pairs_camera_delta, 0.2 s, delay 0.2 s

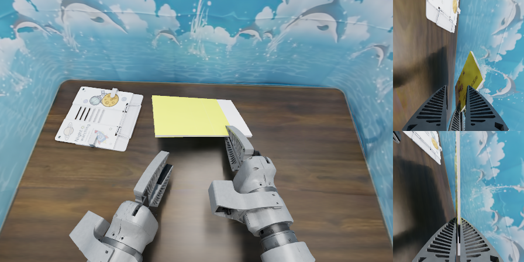R 84 1 492, -19 -70 68, 21 -71 -67, 5. L -73 76 452, 32 -70 63, -8 -69 -72, 44. Camera 563, -1 -43 -90

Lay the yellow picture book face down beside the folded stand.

R: position x=+1 y=+0 z=+7 rotation rx=+2.1 ry=+8.2 rz=-10.2 grip=-5 | L: position x=+0 y=+0 z=+0 grip=+1
